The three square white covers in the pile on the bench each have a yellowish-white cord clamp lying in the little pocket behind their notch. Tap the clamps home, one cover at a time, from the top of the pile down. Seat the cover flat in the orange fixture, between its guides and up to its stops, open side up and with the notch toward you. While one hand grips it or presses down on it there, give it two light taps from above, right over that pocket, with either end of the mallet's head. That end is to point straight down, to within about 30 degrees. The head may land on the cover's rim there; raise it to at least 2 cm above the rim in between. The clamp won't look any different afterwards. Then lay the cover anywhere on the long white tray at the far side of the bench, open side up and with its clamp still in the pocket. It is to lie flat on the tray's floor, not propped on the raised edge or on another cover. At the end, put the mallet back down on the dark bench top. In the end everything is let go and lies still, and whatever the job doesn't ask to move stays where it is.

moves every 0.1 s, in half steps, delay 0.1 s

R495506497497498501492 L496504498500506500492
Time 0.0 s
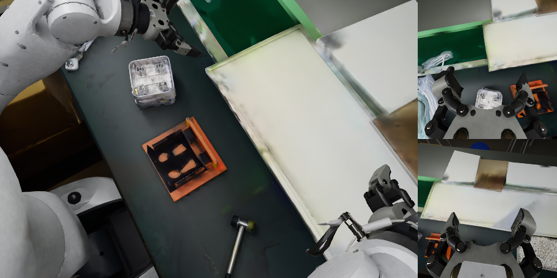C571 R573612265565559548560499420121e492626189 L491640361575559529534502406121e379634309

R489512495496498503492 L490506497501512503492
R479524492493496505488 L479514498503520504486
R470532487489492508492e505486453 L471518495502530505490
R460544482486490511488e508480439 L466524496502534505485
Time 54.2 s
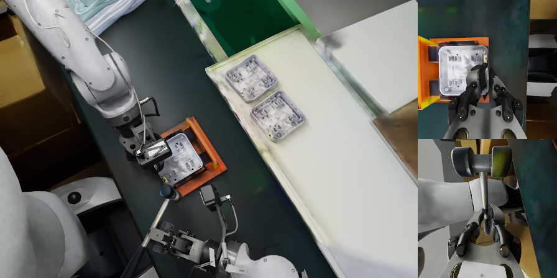C571 R469662256408524532522597491009e512597175 L468685292534574442414500449002e400587370

R535514488489498472491 L503440499
R543514486487496467491 L516434499501496498499
R546514485487496467491 L525438499501494498499
R546514485488496465491 L541456498499492497499
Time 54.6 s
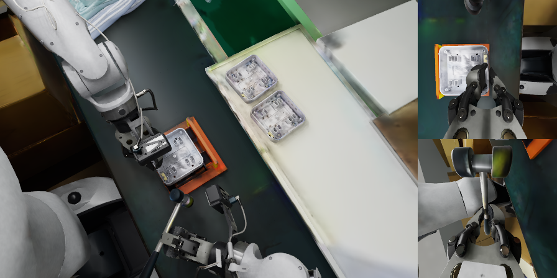C571 R476666253415546526543589484009e513592174 L470673292535574443415500447002e399584371

R546514485488496465491 L555474498499490497499
R545514487487496467491 L564490496501488498499
R546514485486496466491 L570496495500486500499e534526486
R546514485486496466491 L570500495500486500499e535530484
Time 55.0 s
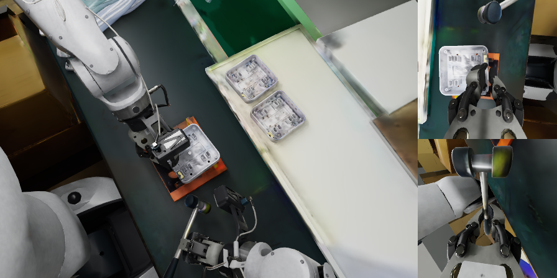C571 R486670249429568518564573477009e514586172 L482670291540574446420500440002e404585370

R545514487487496467491 L571500493498486499499
R545516487487496467491 L569500492500488500499
R544518484486496466491 L570500495501486498499
R544524484486496466491 L570498495501486498499
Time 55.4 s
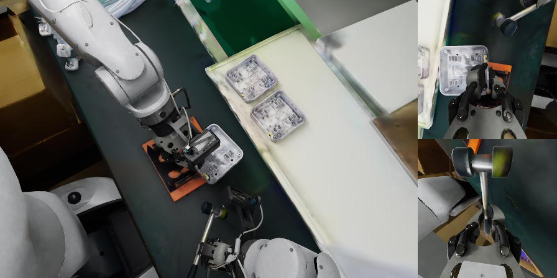C571 R496673246448585508580552472009e515583172 L496671290546574451426500432002e412589367

R543528486486496466492 L568500494500488500499
R542534487486498466492 L568500494500488500499
R542538487487498467492 L570500495500486500499e534526472
R540540487487496469492 L570498495498486499499e533526470
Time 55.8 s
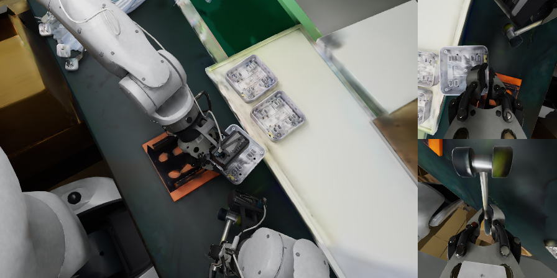C571 R505680243470595498591528468009e517582175 L509671289549575455433500426002e420592362

R538542486486496470492 L570500495498486499499
R527544491488498479491 L569500496500486500499
R519548494492498485492 L570500495500486500499
R507536495496498494492 L570498495501486498499
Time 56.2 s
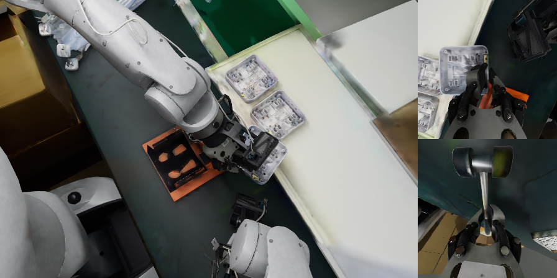C571 R512688241487599490594510468009e518583179 L523671288554574460440500420002e428596355

R502522496 L572498496501486498499
R501510498500500500516 L570498495498486499499
R501506498498500499516 L570498495498484499499e535518453
R501504498498500499524 L569500496500484500499e537516449
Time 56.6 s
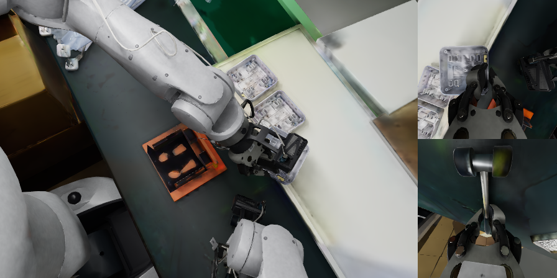C571 R512691240487599490594509469021e518584181 L537671287558574466449500414002e436598347

R501504498500500500515 L568502494500486500499
R502476496500500500526 L567502496500486500499
R502450496500500500520 L569500496500486500499
R504430502501500498540 L555506498500490500499
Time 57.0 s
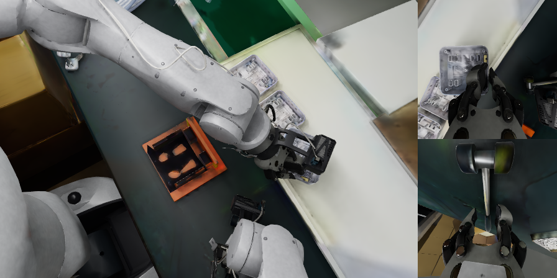C571 R511686240486599490594510469051e518582180 L550672286560574472457500410002e443599336

R504426502501500498533 L540512500498492499499
R504430502501500498521 L530518504500494500499
R506460501501500498505 L521534504
R506488501 L517550506500496500499
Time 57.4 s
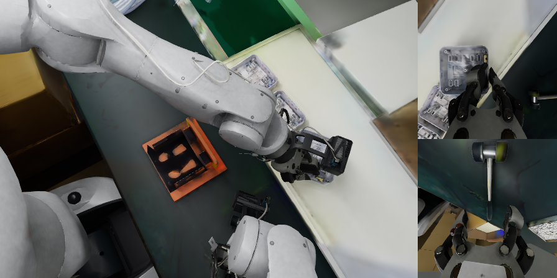C571 R512674240487599490595509469083e518577176 L557675286562574473460500408002e448600327

L504548509
L500534504
L500518500
L500510500
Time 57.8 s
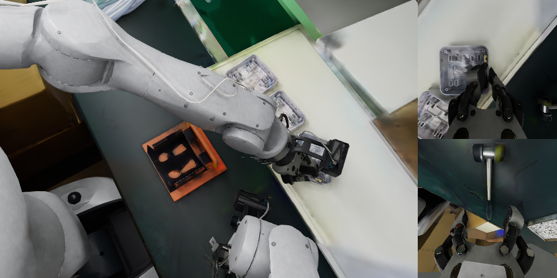C571 R512674240487599490595509469083e518576176 L558682287562574475462500407002e449601321

L500504500501500498514
Re504486506 L499504502501500498513
Re504484506 L497478501500500500514
L498454504500500500506
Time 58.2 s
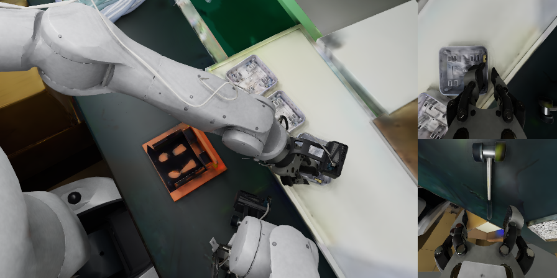C571 R512674240487599490595509469083e518576176 L557682287562574475462500407015e448601323

L487436507
L470436510
L463442511e464502567
L478460504e475506537
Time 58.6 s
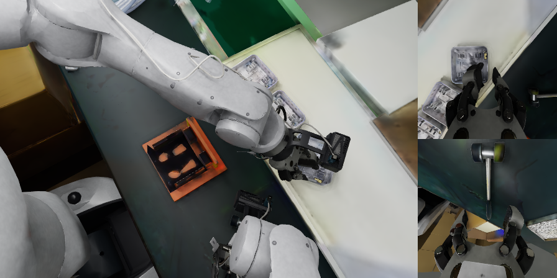C571 R512674240487599490595509469083e518575177 L553669288562574475462501408018e445599333

L483468503498500499540
L481470506500500500540
Re502488505 L483468507500500500540
Re504488506 L487472504500500500535
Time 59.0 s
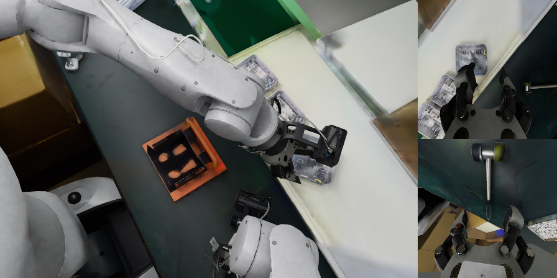C571 R512674240487599490594509469083e518574177 L549663288562574475462501408061e441599340

L491478504500500500523
L493484505498500499510
L493486505
L493488505
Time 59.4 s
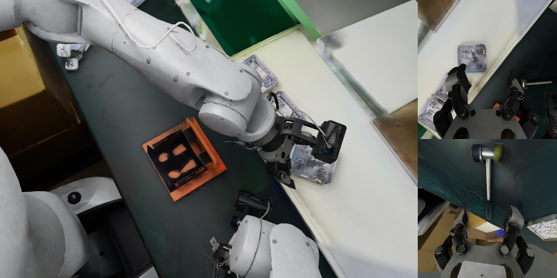C571 R512674240487599490595509469083e518573177 L547660289562574474461500408083e440598342

L494488504
L496486504
L496488504
L498494504
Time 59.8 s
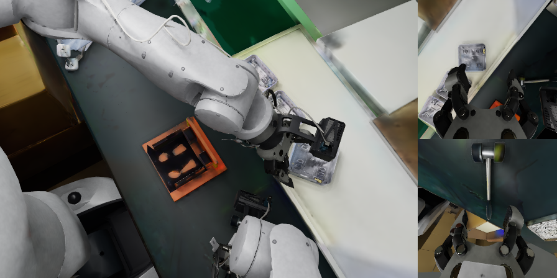C571 R512674240487599490595509469083e518573178 L546657289562574474461500408083e439597344

L500500504
L500500504
L500500504
L500500504
hold
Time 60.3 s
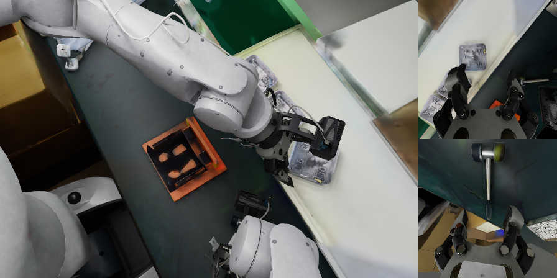C571 R512674240487599490595509469083e518573178 L546657289562574474461500408083e439597344

hold
hold
hold
hold
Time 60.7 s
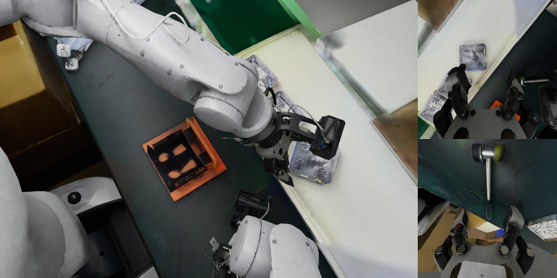C571 R512674240487599490595509469083e518573178 L546657289562574474461500408083e439597344

hold
hold
hold
hold
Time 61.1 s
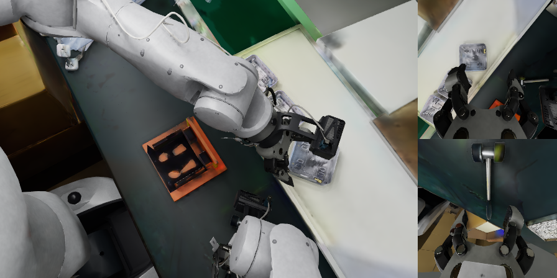C571 R512674240487599490595509469083e518573178 L546657289562574474461500408083e439597344

hold
hold
hold
hold
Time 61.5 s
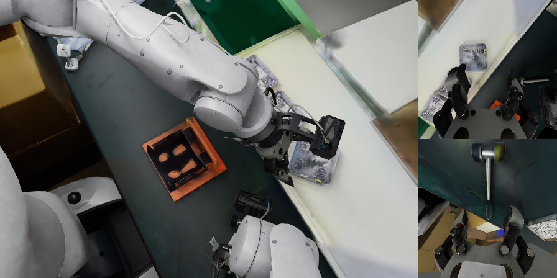C571 R512674240487599490595509469083e518573178 L546657289562574474461500408083e439597344

done
